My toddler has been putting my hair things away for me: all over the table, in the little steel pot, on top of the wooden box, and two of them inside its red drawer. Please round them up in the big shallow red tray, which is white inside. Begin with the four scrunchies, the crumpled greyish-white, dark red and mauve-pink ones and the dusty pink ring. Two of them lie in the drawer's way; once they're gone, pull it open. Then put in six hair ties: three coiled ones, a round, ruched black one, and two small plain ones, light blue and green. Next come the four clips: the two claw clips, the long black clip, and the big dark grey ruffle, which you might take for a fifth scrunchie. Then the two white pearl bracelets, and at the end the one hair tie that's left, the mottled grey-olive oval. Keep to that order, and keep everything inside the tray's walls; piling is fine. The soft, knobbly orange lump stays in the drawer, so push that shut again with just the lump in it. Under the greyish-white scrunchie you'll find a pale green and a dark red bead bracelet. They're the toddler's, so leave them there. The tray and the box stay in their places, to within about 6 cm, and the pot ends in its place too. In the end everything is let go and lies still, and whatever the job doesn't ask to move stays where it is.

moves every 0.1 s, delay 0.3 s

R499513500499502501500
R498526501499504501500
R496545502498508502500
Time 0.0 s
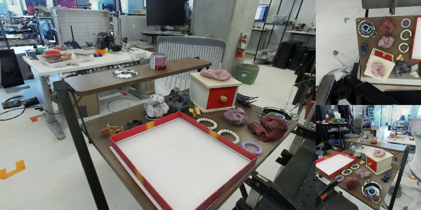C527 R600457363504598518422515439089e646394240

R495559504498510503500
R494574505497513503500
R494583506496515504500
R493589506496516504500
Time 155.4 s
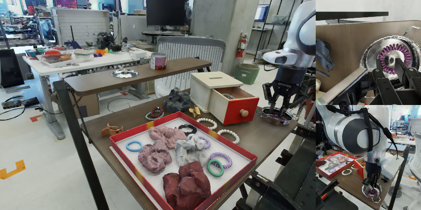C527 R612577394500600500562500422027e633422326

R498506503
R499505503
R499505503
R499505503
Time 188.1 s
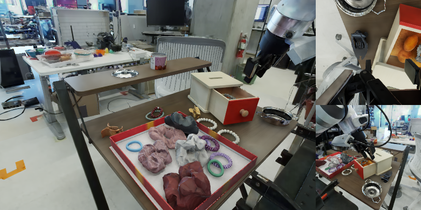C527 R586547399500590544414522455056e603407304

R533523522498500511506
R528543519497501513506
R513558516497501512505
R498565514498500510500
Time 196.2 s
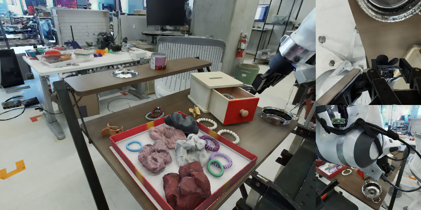C527 R600566415480590538413501451040e638426328

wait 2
R500486500500497500490
R500473500499493499490
R502453499498488497490
R509436499497483495490
R510419492497477493490
R507412481497471492490
R491432452495466493490
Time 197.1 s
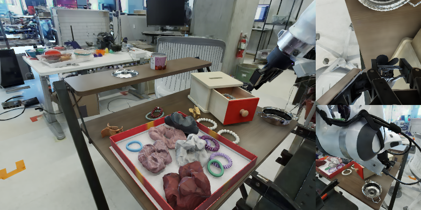C527 R596560416476590536416499446040e646424325

R475457427494462493490
R463491408494463495490
R458513401494466496490
R459524400495468497490
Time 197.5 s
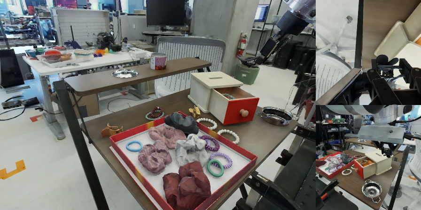C527 R596535416472592529432503427040e662417313

R461527402496470497490
R463525406498470499490
R463524409500470500490
R463523411501470501490
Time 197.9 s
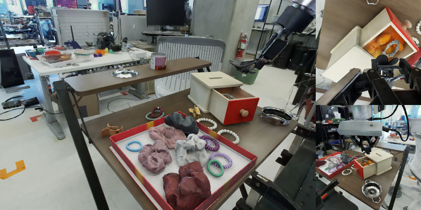C527 R581536391467593514459500409040e665414307

R461524412501471502490
R461528415501470503490
R462534419501470504490
R470544434501471505490
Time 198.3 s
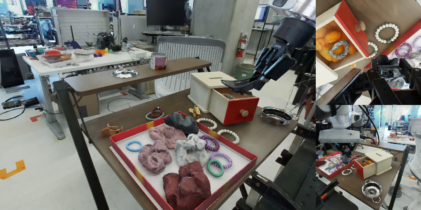C527 R568543366464593503485498401040e664414308

R476551448501473506490
R486550466501477506490
R492547480501481506490
R495538492501487505490
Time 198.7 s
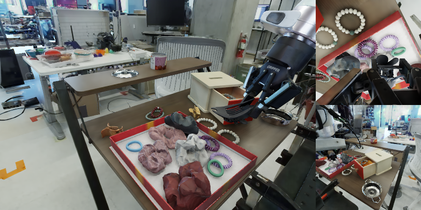C527 R557552344461592494513498401040e657417315

R497532498501491504490
R497527499501494503490
R497523499501496502490
R497515499501496501490
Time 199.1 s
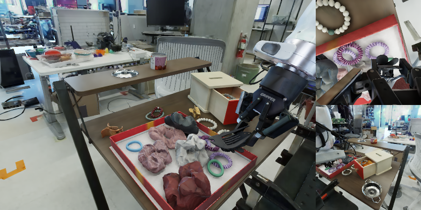C527 R555565338460591487528499404040e653425324

R498509499501497501490
R498503499501497501490
R500501499502497501490
R501501499502497501517
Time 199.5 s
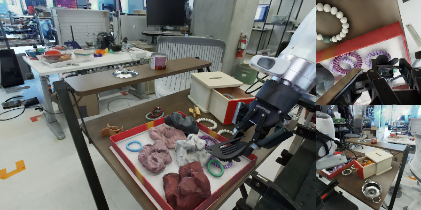C527 R554572338459590486530499405040e651430328

R501501498501497501517
R501501498501498500517
R501500498501498500511
hold
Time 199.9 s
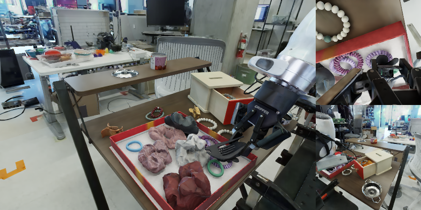C527 R554572338458590486531499405042e650431329

hold
hold
hold
hold
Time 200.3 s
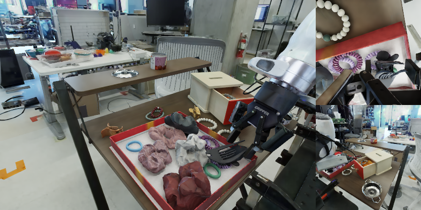C527 R554572338458590486533500405056e650431329

hold
hold
hold
hold
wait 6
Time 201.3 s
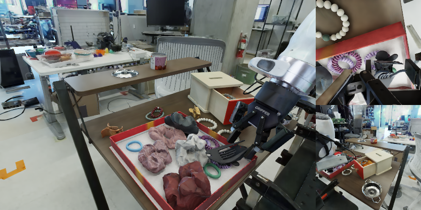C527 R554572337458590486533501406056e650431329

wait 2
R505489502
R510477504
R512464505499502499500
R515455505499503496500
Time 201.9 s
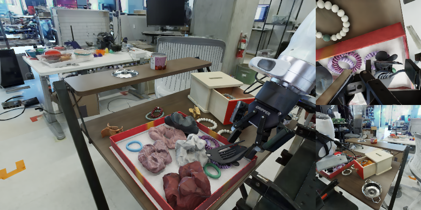C527 R554572337459590486533501406056e650430328

R498451506499506491500
R480449507499509487500
R453458512499511485495
R433467517500512483495
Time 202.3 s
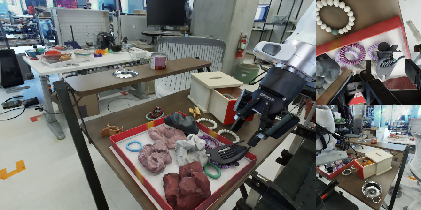C527 R555563340458590487529500404056e655426324

R419481525501512483494
R409490531501512485500
R406497535501513486500
R408503537501515486500
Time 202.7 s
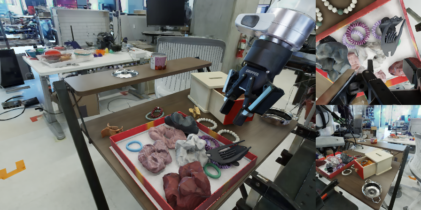C527 R543552341467594489519495402051e645417319

R409507537500515487500
R408512535499515488500
R408520534498515489494
R409528534497515489494
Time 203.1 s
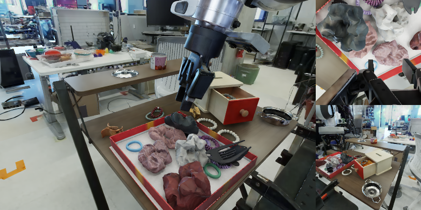C527 R515548348479598495508497400049e619417321

R419541532497516488493
R429551529498518486500
R453561524498516488500
R473567519498514489500
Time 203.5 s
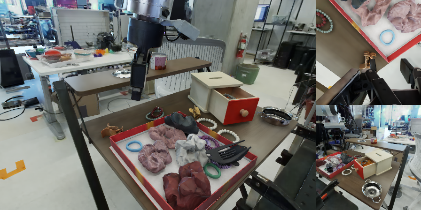C527 R489547355487599500496500400043e598427321

R491555516498510492500
R501540515498508494500
R506525514498506495500
R508516512499505496500
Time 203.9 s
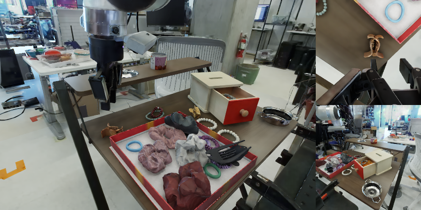C527 R472558358496600502485501401041e580444320

R509514510499504496500
R510515507498504495500
R508515506499504496500
R504512504499503498500
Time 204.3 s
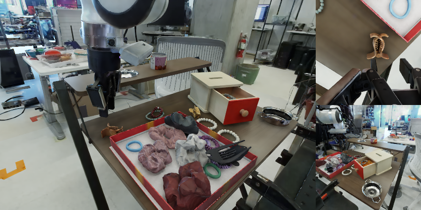C527 R471562360497600501482501402041e577450320

R501507503
R500502502
R500498501
R500496501
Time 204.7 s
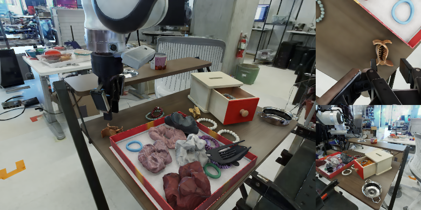C527 R473566361500600499479499402041e576453320

R501497500
R502498500
R503498500
R503498500
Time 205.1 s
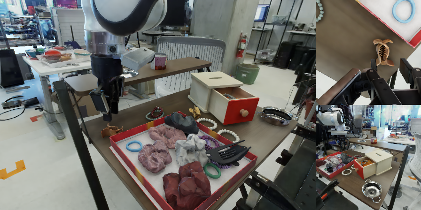C527 R473566362500600499478499402041e576454320

R502498499
R502498499
R502498499
R503507498
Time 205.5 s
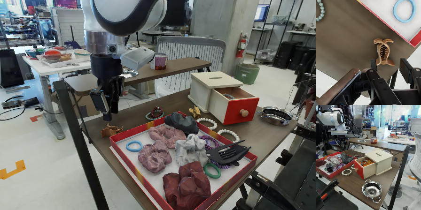C527 R473566362500600500479500402041e576454320

R503515497
R503524497
R501530498
R497532499
R494531500
R492528501
R490524503
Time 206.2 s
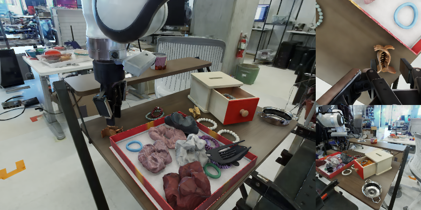C527 R475570361502600500479500402041e576455320

R489518504
R489513504
R490512503
R490510504
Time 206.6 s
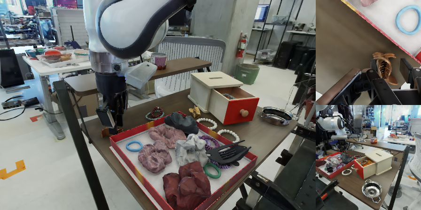C527 R476576360503600499479500402041e575458320

R490509504
R489508504
R491508503501500502460
R494506502500499501460
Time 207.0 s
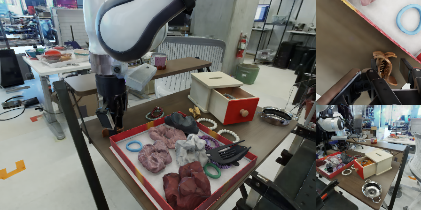C527 R476578360503600499479500402041e575460320

R496503501500499501461
R498501501500499500472
R500499501500499500481
R501499500500499500481
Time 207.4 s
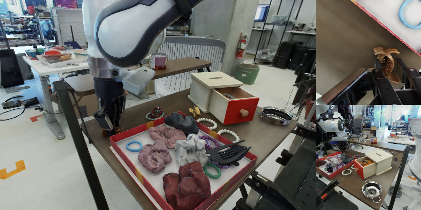C527 R474580361501600500478500402024e574462319

R502499500500499500481
R502499500
R502499500
R502499500
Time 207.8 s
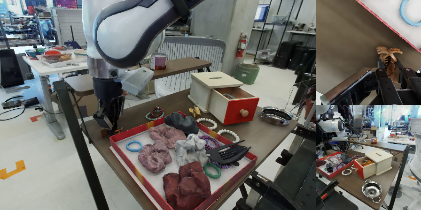C527 R473580361500600500478500402019e573463319

R502499499
R502490499
R502480499
R502467499
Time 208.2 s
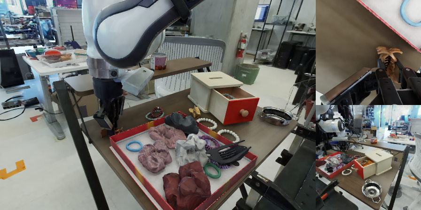C527 R473580361500600500479500402019e573462319

R503457498
R506463495
R509474491497500498490
R511486488496500497490
R511493487495501497490
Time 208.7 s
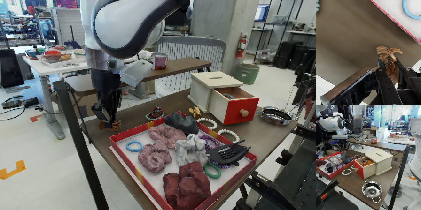C527 R471573364498600503479503402019e574460319

R510496488495501498490
R509495488495501498490
R508494491496501499490
R506494494
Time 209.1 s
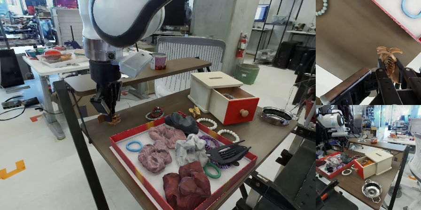C527 R471570364499600504480504402019e574456319

R503495497
R501497498
hold
hold
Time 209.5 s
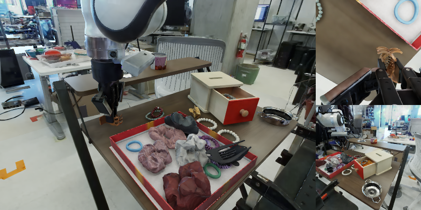C527 R473569362500600500479500402019e575455320

R499502501
R499502501
R498502502
R498502502
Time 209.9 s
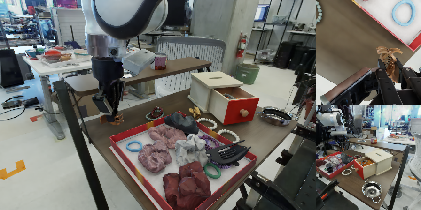C527 R474568361500600500479500402019e576453320

R498502502
R498502502
R498502502
R504492497501504500490
R509482492501508500490
R524476479501511500490
R538473468501513500490
R547484461501516500490
R553497459501518500490
R544512467501516500490
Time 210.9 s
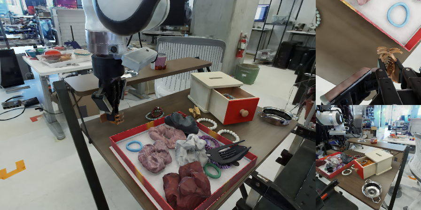C527 R475565359500600499474500403019e577449319

R534522477501514499490
R521523487501510500490
R510522494502507501490
R502518497502504501490
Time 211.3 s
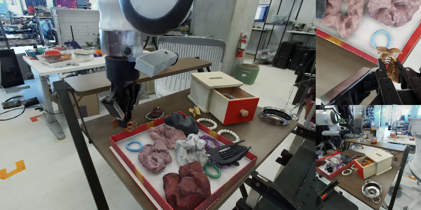C527 R486566349501600499461499408019e583438319

R498518498502503501490
R495513498502502501490
R493510498502502501490
R493506499502502501490
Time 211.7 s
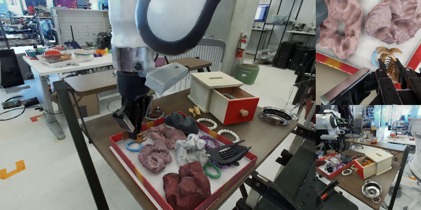C527 R492572347502600498456499410019e583438319

R492504500503502502490
R492503501503502502517
R492503501503502501517
R494503500502501501517
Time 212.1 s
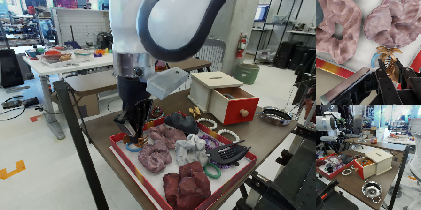C527 R492574346502600498456499410019e583439319

R496502501502501500509
R497502503
R499501504
R499501503
